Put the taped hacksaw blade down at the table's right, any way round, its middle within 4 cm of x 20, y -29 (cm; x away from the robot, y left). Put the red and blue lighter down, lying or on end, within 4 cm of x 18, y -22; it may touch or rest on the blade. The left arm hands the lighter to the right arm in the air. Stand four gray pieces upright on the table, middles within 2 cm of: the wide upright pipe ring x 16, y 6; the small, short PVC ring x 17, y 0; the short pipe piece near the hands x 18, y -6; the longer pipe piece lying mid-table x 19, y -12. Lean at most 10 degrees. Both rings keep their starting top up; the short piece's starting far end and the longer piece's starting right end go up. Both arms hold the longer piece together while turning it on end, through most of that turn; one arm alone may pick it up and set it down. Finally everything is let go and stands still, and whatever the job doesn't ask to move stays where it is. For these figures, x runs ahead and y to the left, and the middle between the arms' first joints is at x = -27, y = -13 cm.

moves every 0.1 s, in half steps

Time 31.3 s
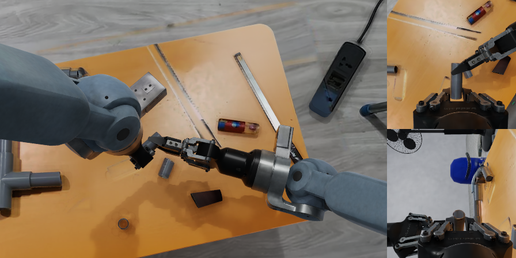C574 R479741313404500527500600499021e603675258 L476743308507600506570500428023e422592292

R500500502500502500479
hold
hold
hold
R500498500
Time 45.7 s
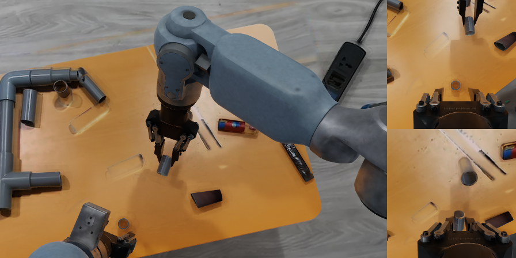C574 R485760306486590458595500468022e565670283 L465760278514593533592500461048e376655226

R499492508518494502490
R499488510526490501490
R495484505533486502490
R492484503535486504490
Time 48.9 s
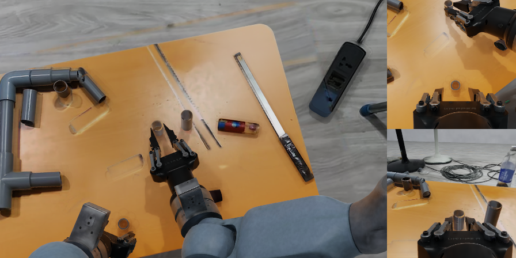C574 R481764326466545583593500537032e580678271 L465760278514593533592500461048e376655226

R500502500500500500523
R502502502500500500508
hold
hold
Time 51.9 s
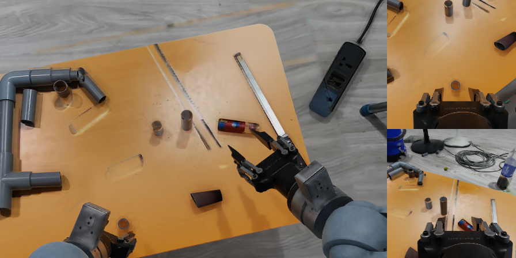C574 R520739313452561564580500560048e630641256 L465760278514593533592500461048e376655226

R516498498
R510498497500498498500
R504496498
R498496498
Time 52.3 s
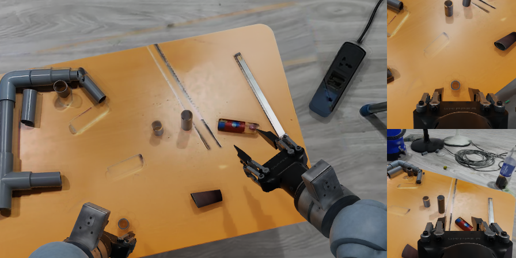C574 R522739313453561563580500560048e631639255 L465760278514593533592500461048e376655226

R498500496
hold
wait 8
L500506502
L501512504
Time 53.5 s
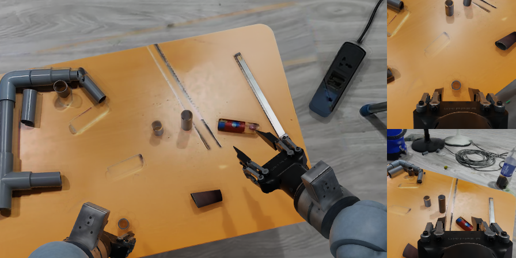C574 R522739313452561563580500560048e631639255 L465760278513593533592501462048e376656226

L505524509
L507532511
L506532511
L503526510
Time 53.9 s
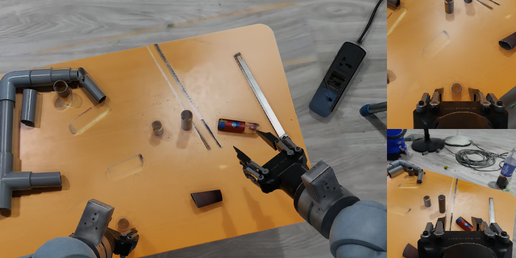C574 R522739313452561563580500560048e631639255 L466765280514593533592500462048e378658227

L503518506e504502518
L504510503e502498518
L504504501500500498460
L504500499500500498460
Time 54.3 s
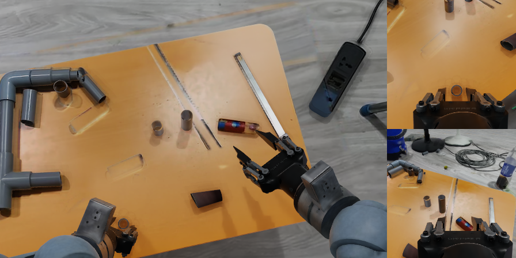C574 R522739313452561563580500560048e631639255 L466768281514593534592500462028e379659230

L500500500500500500463
L500500500500500500482
L502500500500500500482
L502500500500500500482
L502484500
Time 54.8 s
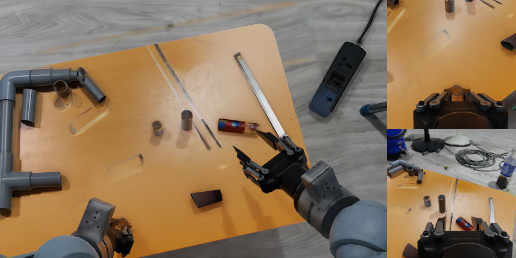C574 R522739313452561563580500560048e631639255 L466767281514593534592500462019e378658230

L502468500
L502458502
L504456503
L504472503
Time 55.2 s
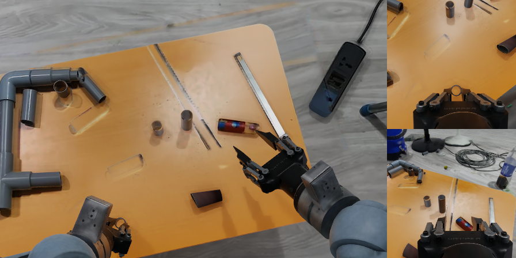C574 R522739313452561563580500560048e631639255 L466761281514593533593500462019e377656229

L504488503
hold
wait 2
L502494512
L501492524
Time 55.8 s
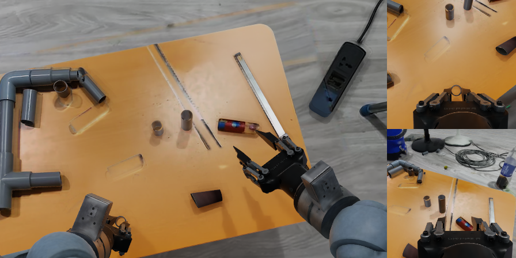C574 R522739313452561563580500560048e631639255 L466759282514593533592500462019e377656230

L503488552
L503488568
L500488563
L498494563e507492539
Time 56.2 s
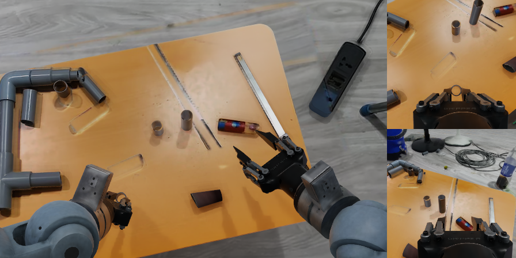C574 R522739313452561563580500560048e631639255 L466757293514593533592500462019e378656234

L501498566e510492547
L498496581
L498500577
L498502579
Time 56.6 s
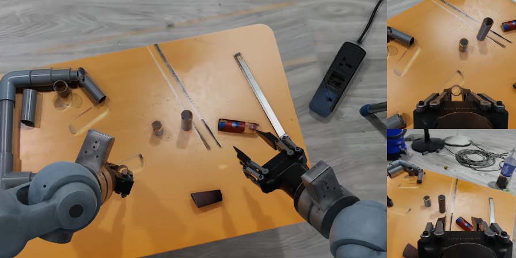C574 R522739313452561563580500560048e631639255 L467757307514593533592500461019e381655243

L498504577e517490550
L498514575e519488556
L496524575
L496522549
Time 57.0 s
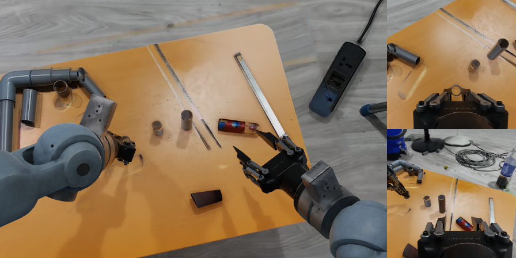C574 R522739313452561563580500560048e631639255 L467760321514593534592500462019e385655252

L496528529
L499536520e516492532
L498536512e513486535
L495526507
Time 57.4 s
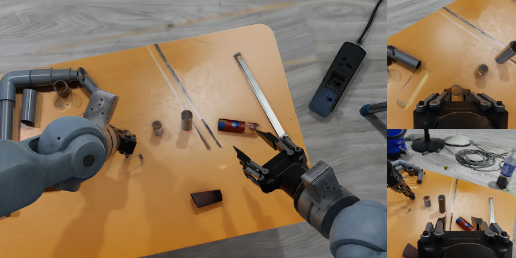C574 R522739313452561563580500560048e631639255 L466766324514593534593500462019e388654257

L500516500
L502508500
L502504498500502500530e502488514
L502504498500502500530e502488514
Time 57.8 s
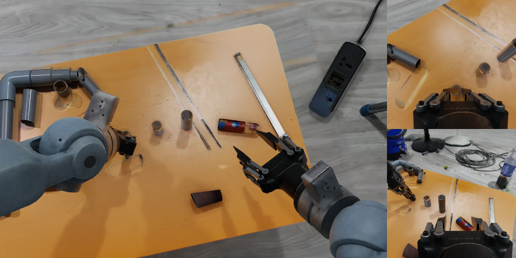C574 R522739313452561563580500560048e631639255 L466767324514593534592500462031e388653258

L500502500500500500526
L502500500500500500508
hold
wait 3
L502494498
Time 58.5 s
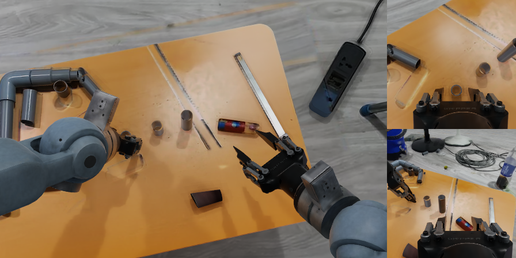C574 R522739313452561563580500560048e631639255 L466767324514593534592500461048e388652259

L499488496
L491472495500496500500
L481460496502494500500e479466497
L468452514506486497500e475462491
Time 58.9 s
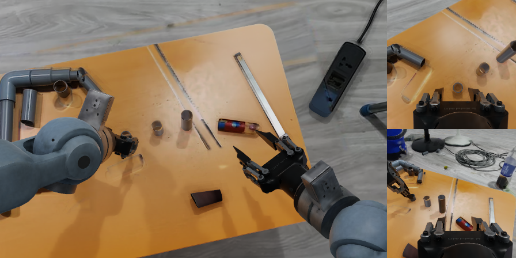C574 R522739313452561563580500560048e631639255 L464761324513593535594500465048e385649257

L449452527508478499500
L440466536508474499500
L443478542510474497500
L445488539508476499500
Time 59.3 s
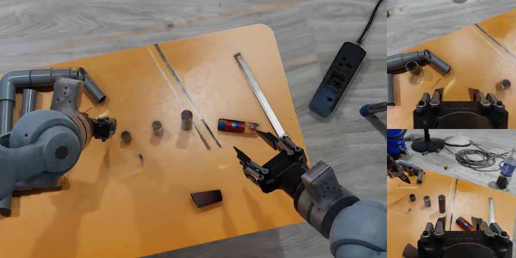C574 R522739313452561563580500560048e631639255 L454755330508591541598501479048e381645254

L438498538506474499500
L441502540508474499500
L438506536506476501500
L462506521504484499500
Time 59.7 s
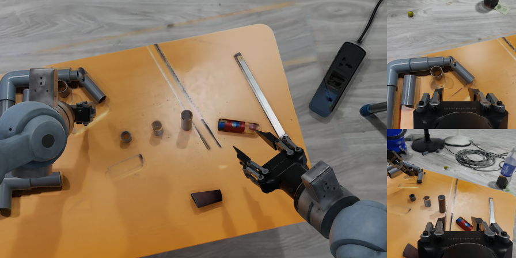C574 R522739313452561563580500560048e631639255 L442755337500588547600501497048e380645252

L470506520504488499500
L470508518502488500500
L470508518502486500500
L476504517504488499500
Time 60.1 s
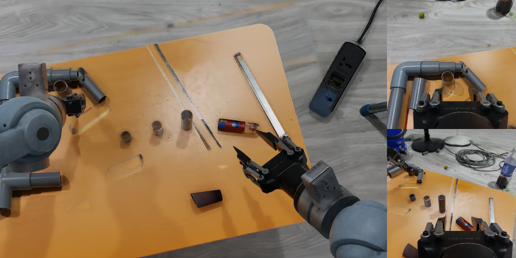C574 R522739313452561563580500560048e631639255 L437756341497588548600501505048e381646252

L481506510502492500500
L483504508502494500500
L487504510502494500500e501512492
L487504510502494500500e501512492
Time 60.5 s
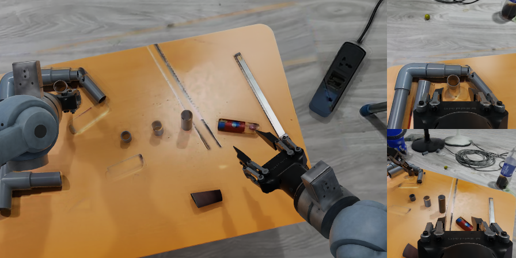C574 R522739313452561563580500560048e631639255 L434757343495587549600500510048e381647252

L485506508502494500500
L487504508
L493502505
hold
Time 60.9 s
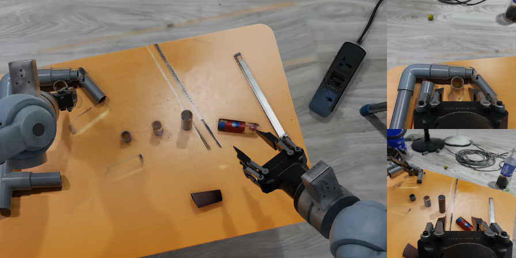C574 R522739313452561563580500560048e631639255 L432757344493586550599501512048e381648251

hold
hold
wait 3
L501508504
L503514510
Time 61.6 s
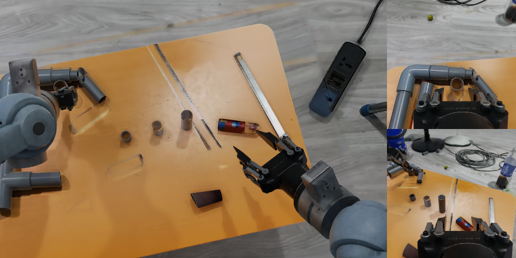C574 R522739313452561563580500560048e631639255 L432758345494586550599500512048e381649252

L502524516
L499532520
L494534517
L494530513
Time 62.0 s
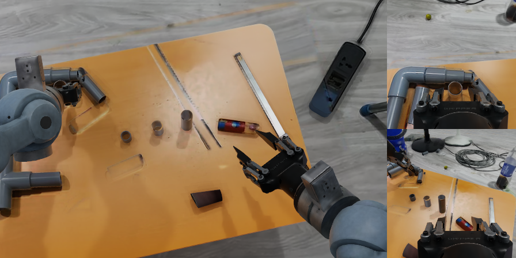C574 R522739313452561563580500560048e631639255 L433764349494586550599500512048e384651254

L495520509
L497512504
L496506501500498500460
L500504498500498500460
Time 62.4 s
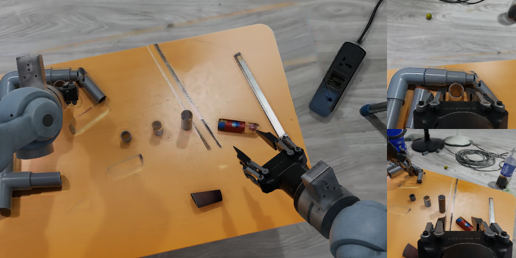C574 R522739313452561563580500560048e631639255 L432765350494586550599500512032e386652255

L500502498500498500463
L500502498500500500475
L499502496498500500475
L499502496498500500475
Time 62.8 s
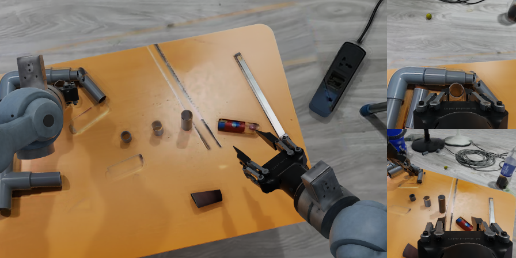C574 R522739313452561563580500560048e631639255 L432766350494586550599500513026e386652255

L498486498
L498470498
L498456502
L501454504e486490486
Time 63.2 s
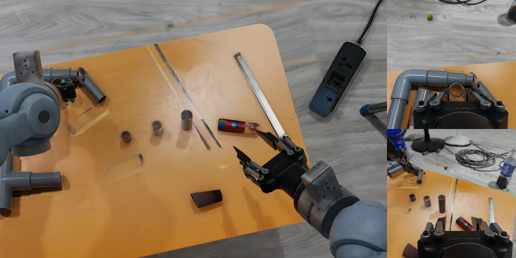C574 R522739313452561563580500560048e631639255 L432760349493587549599500513026e384650254

L502472502e493498489
L502490500
L499502496
hold
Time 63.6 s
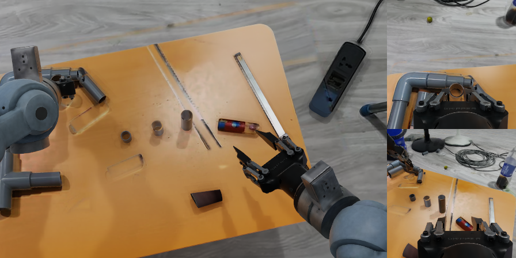C574 R522739313452561563580500560048e631639255 L432758350494587550599500513026e383650253

hold
L505496489
L511492478
L529488458
L539488443
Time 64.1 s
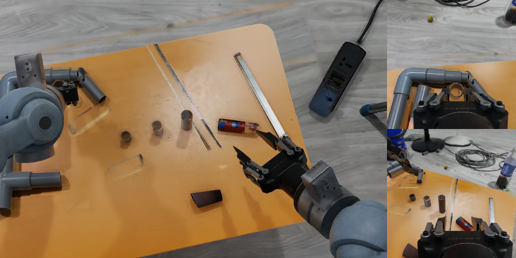C574 R522739313452561563580500560048e631639255 L435756345493586550599501513026e382650252

L538494449
L537500447
L537500441
L546504432e499522476
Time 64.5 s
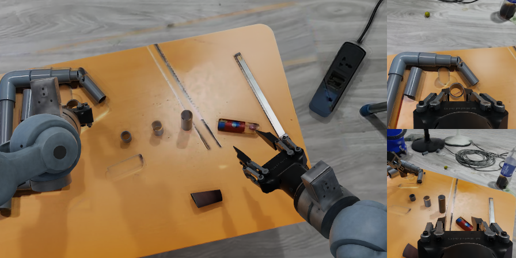C574 R522739313452561563580500560048e631639255 L442755334493586550599501513026e382652249

L546514434e505528477
L544524438
L534520453
L522528467
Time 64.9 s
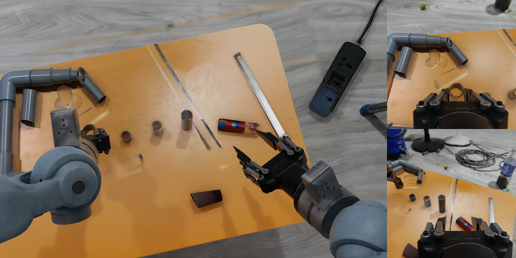C574 R522739313452561563580500560048e631639255 L450759324493586550599500513026e383656246

L513536478
L508538483
L501530492
L498516500
